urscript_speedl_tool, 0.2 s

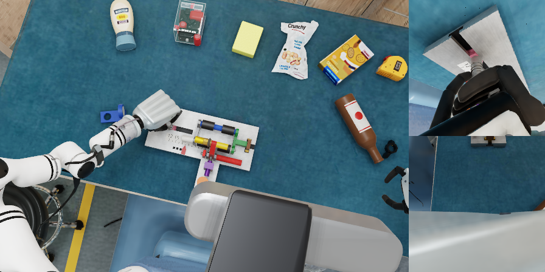R 442 933 54, -55 82 16, 26 -1 97, 28, tips -31 80 135, -35 122 134, -30 80 72, -46 83 67, -64 89 60. L -100 1073 246, 37 86 -34, 71 -2 71, 15, tips 33 85 131, 38 116 130, 32 81 71, 49 85 65, 65 90 57. Camera 1125, 0 98 19, 100 0 0

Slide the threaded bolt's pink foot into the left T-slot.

speedl(in_tool([0.000, 0.000, 0.000, 0.00, 0.00, 0.00]), a=5) # right
rq_move(175) # right
set_thumb([0.000, 0.000, 0.000]) # right
set_index([0.000, 0.000, 0.000]) # right
set_middle([0.000, 0.000, 0.000]) # right
set_ring([0.000, 0.000, 0.000]) # right
set_little([0.000, 0.000, 0.000]) # right
speedl(in_tool([0.009, -0.003, -0.009, 0.00, 0.00, 0.00]), a=5) # left
rq_move(255) # left
set_thumb([0.000, 0.000, 0.000]) # left
set_index([0.000, 0.000, 0.000]) # left
set_middle([0.000, 0.000, 0.000]) # left
set_ring([0.000, 0.000, 0.000]) # left
set_little([0.000, 0.000, 0.000]) # left
